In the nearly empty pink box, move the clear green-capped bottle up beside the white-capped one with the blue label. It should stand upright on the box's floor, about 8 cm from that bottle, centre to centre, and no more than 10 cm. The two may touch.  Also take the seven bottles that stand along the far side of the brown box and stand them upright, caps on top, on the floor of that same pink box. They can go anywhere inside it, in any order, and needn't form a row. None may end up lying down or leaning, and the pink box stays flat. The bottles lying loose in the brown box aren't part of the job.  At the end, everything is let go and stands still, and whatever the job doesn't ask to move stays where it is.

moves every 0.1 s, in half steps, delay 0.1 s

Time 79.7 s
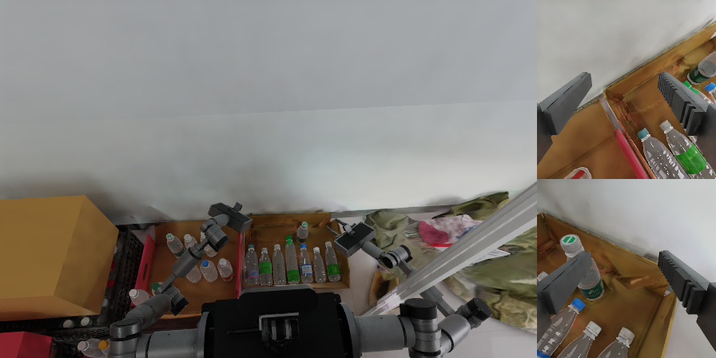C556 R568814402448547571581500559055e655768293 L476799410536574557585500448055e409776318

L631508516505514496500
L632516499505514496500
L631520486503514497500
L628526476503512497500
L626528468503512497500
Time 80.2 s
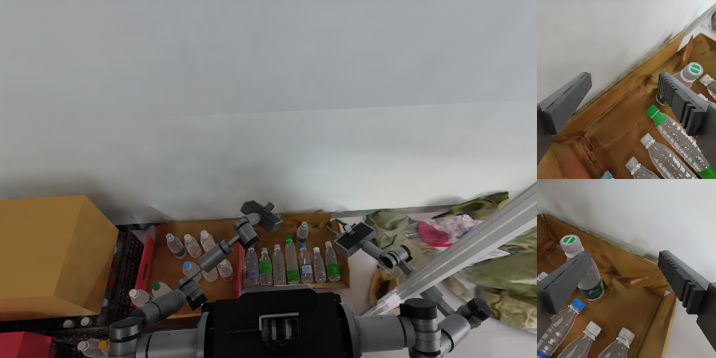C556 R568814402448547572581500559055e655768293 L510803412544571555578500437055e428771322

L620540467503512497500
L615546471503512497500
L578548483502508499500
L549544492500504497500
L521526497
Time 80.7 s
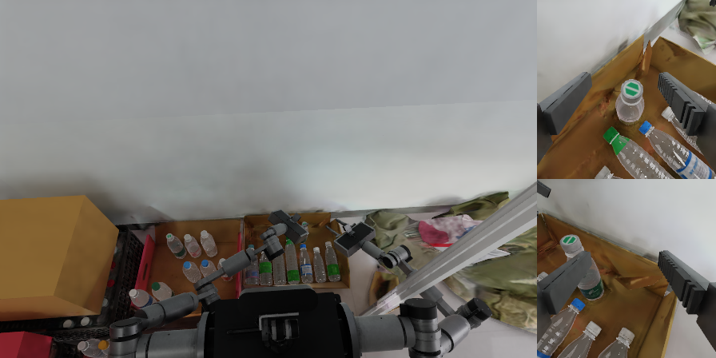C556 R568814402448547572581500559055e655768293 L537814405551569552572500430055e443767319

L506506500
hold
hold
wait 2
L505524503500502503500
L511548506
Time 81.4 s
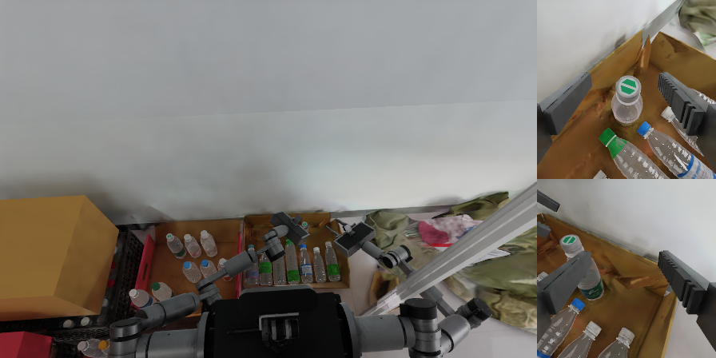C556 R568814402448547572581500559055e655768293 L538819405551570551571500430055e445766319

L512548508498500501500
L514542507497500503500
L511530506
L510518505
L504508502500502500460
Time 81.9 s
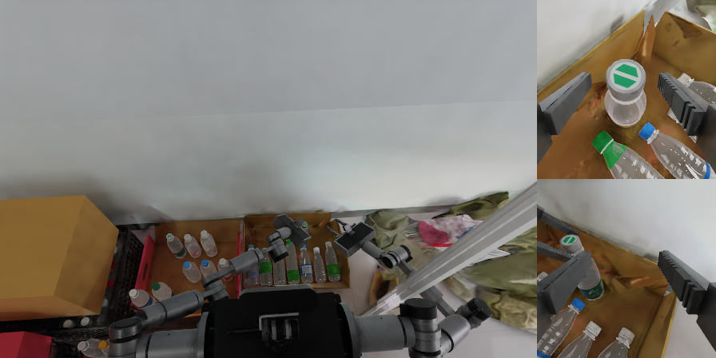C556 R568814402448547572581500559055e655768293 L541829407549571550571500429055e450761320

L501500502500502500460
L500498500500500500460
L500498500500500500469
L500500500500500500472
L500500500500500500472
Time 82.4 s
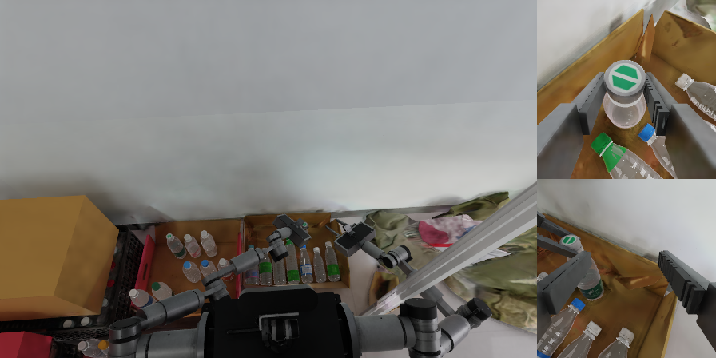C556 R568814402448547572581500559055e655768293 L541830407550571549570500429028e451760321

L500472500500500500472
L500444500
L500406500
L500378500
L491366502502498499490
L480368504
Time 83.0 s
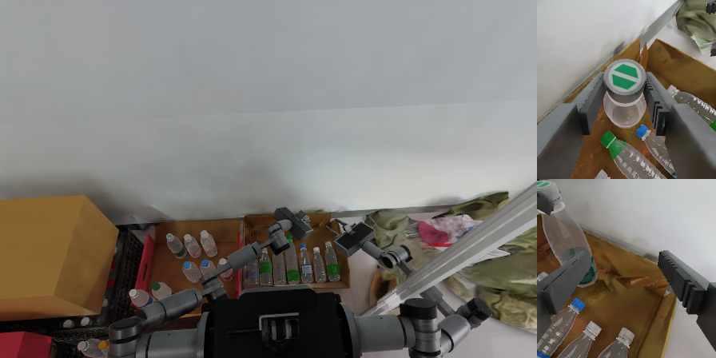C556 R568814402448547572581500559055e655768293 L540808407549572549571500430028e447761322

L428414509500492500490
L383460515500486500490
L359494509500482503490
L363500498500482500490
L363502486500482500490
